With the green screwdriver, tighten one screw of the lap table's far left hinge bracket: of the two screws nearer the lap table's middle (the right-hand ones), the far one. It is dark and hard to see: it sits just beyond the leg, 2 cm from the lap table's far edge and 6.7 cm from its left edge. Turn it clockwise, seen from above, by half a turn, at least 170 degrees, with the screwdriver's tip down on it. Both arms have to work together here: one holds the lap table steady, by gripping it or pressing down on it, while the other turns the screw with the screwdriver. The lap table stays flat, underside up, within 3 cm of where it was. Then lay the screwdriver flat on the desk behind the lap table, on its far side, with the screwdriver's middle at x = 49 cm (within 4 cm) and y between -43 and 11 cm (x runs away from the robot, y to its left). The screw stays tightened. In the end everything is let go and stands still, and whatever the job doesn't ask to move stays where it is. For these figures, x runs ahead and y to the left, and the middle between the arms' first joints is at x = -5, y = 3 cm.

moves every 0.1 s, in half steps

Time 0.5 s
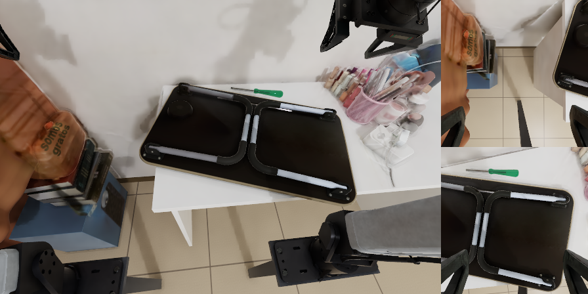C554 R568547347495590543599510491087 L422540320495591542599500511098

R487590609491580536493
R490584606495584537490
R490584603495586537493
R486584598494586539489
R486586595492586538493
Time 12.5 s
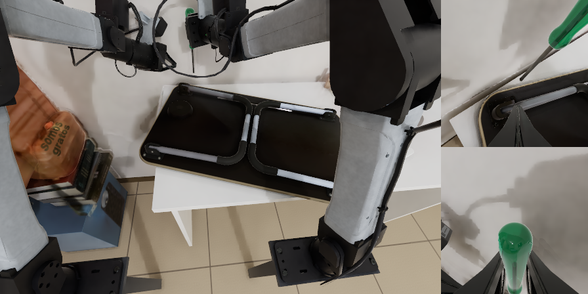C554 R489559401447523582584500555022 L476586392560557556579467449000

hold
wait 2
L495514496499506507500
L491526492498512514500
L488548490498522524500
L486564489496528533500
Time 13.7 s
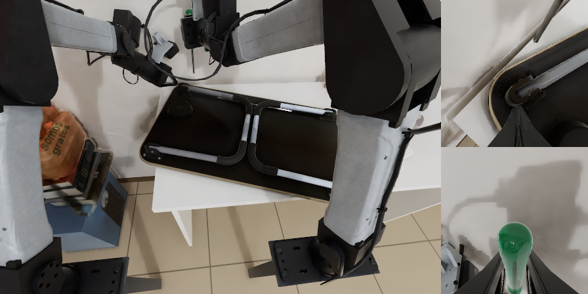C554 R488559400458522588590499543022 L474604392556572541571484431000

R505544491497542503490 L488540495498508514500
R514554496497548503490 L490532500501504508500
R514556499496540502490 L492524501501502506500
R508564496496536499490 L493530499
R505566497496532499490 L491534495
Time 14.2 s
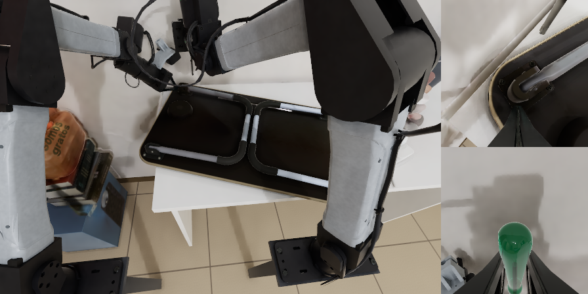C554 R489562399480520596598499521022 L474608392555574539569487429000

R506558499497528500490 L491530495
R503550500497522500490 L491534490
R500540500497516500490 L492534488
R497532500499514502490 L492536485
R494532501499512502490 L492534485
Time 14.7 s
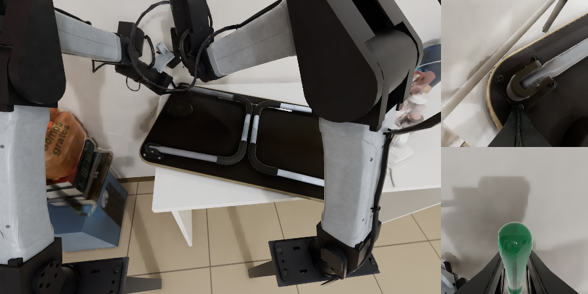C554 R490564399489520597599500512022 L474610391555573540569487429000

R491538498497508500490 L490534487
R491540498497506500490 L490534484495500506500
R493540499 L488534483492498506500
R492538501 L487534481492498506500
R490538500 L487534481491498508500
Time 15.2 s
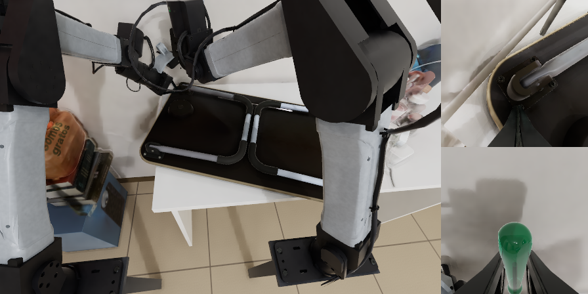C554 R490565399492520598600500509022 L474610392556572541568488428000

R490534500 L487534481491498508500
R494520498 L490530481491498505500
L490528481491498505500
R503496500 L493528481489498504500
R503498500 L494528482488498505500
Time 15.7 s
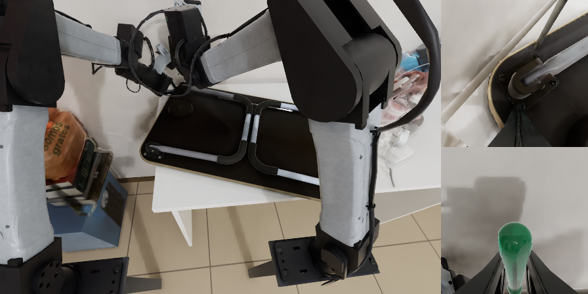C554 R489568399492521598600500508022 L474610392556572542568489428000

L493528481488498505500
L493528481488498505500
L493528481489498504500
L493526484489498504500
L494524485489498504500
L494524485489498504500
L494524485489498504500
L494524485489498504500
L494524485489498504500
L494522485491498505500
L494522485491498505500
L493522486492498504500
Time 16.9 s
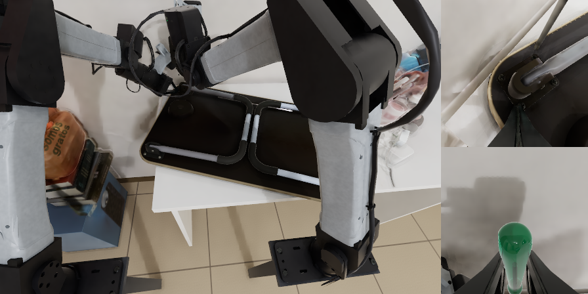C554 R489569398492521597600500508022 L474610392556572542568490427000

L492522485490498502500
L493524486489498504500
L494524485489498504500
R497498497 L494524485490498502500
R494498495498498499490 L494526485490498502500
R494498495 L494528485489498504500
R492500494 L494528485489498504500
R492498494 L496528486489498504500
R494498495 L494528485489498504500
R494498495 L493528486490498502500
R494498495 L493528486490498502500
R494498495 L496528486489498504500
R494498495 L494528485489498504500
R495496496 L494528485490498502500
R498494499 L493528486490498502500
R500494500 L494528485489498504500
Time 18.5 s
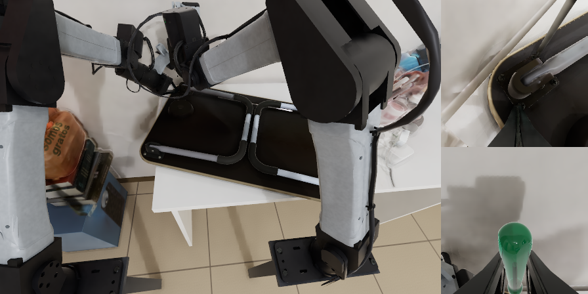C554 R488570398491522597600499509022 L474610392556572542568490427000

R500494500 L496528486489498504500
R500492500 L496528486490498502500
R502492501 L493528486490498502500
R502492501 L493528486489498504500
R500492500 L496528486489498504500
R499496502 L494528485490498502500
R497500503 L494528485490498502500
R496504505 L493528486490498502500
R496510505500500500490 L496528486489498504500
R496512505 L494528485489498504500
R496516505498500499490 L494528485490498502500
R496518505 L493528486490498502500
R496516505 L496528486490498502500
R496516505 L494528485489498504500
R496516505 L494528485489498504500
R496516505 L494528485490498502500
R496516505 L494528485490498502500
R496516505 L496528486489498504500
R496516505 L494528485489498504500
R496514505 L494528485490498502500
R497512503 L493528486490498502500
R499506502 L496528486490498502500
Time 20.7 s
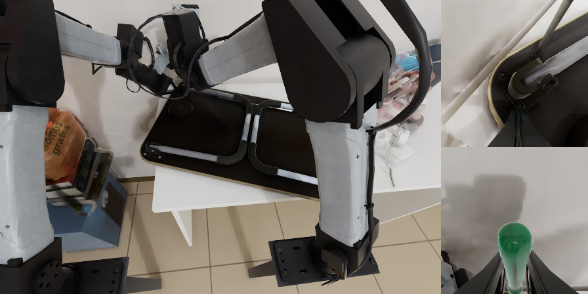C554 R488571398491522597600499509022 L474610392556572542568490427000

R500506500 L494528485489498504500
R500504500 L494528485490498502500
R500504500 L496528486490498502500
R500504500 L496528486489498504500
R500504500 L496528486490498502500
R500504500 L494528485490498502500
R500504500 L493528486490498502500
L496528486489498504500
L496528486490498502500
L496528486490498502500
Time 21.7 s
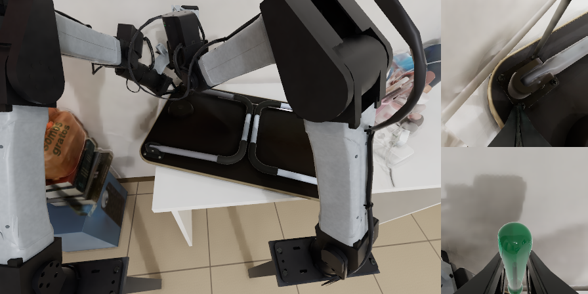C554 R488572398491522597600499509022 L474610392556572542568490427000

L493528486490498502500
L496528486490498502500
R501504498 L496528486489498504500
R501506498497500497490 L496528486489498504500
R501510498 L494528485490498502500
R503516497495498496490 L493528486490498502500
R507516498494506495490 L493528486489498504500
R513518497494512495490 L496528486489498504500
R517518496494520495490 L496528486490498502500
R519520495495528493490 L494528485490498502500
R524520494494536492490 L493528486490498502500
R526522493494542492490 L494528485490498502500
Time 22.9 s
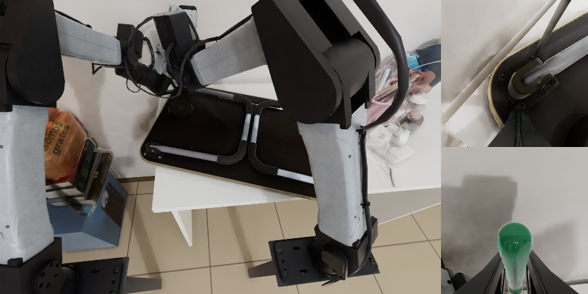C554 R488572398504523597600499496022 L474610392556572542568490427000

R526522490494546492490 L496528486490498502500
R527524489495548491490 L496528486490498502500
R523522488495546491490 L494528485490498502500
R519522490495542491490 L494528485490498502500
R515520492494534492490 L496528486490498502500
